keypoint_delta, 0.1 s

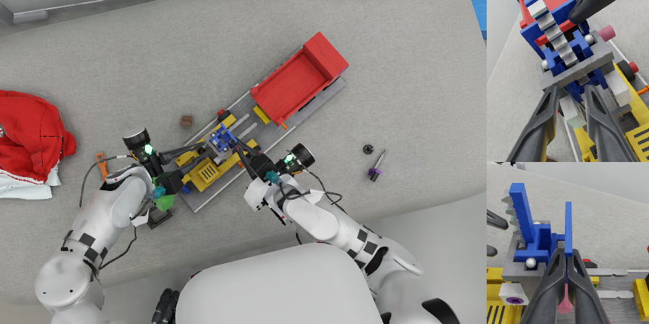R -1 875 110, -63 26 74, 76 -1 65, 4. L -68 887 96, 84 28 46, 33 41 -85, 18. Camera 1023, 1 100 9, 100 -1 0

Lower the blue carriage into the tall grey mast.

R499503500504500503497500497 L500500500498498504501502496
